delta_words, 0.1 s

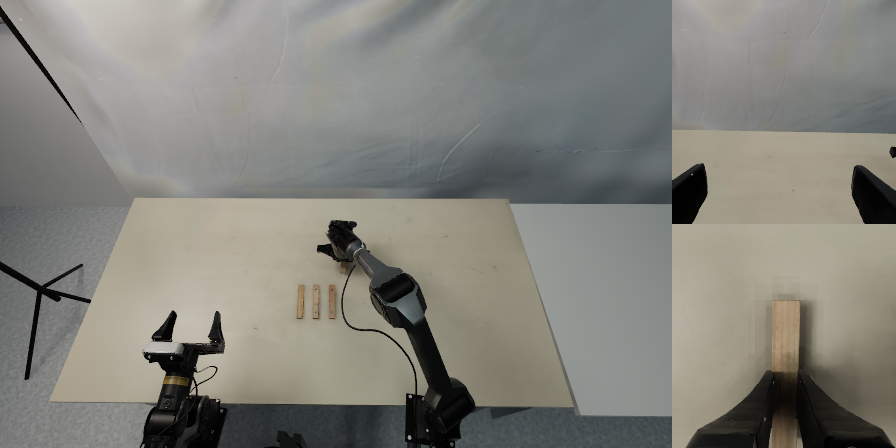R 19 1022 559, 7 98 20, 99 -4 -16, 17. L -341 808 284, 3 2 100, 100 -1 -3, 100. Camera 1043, -1 83 56, 100 1 0

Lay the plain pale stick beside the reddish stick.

R right 1 up 37 near 53 ccw 3 close 15
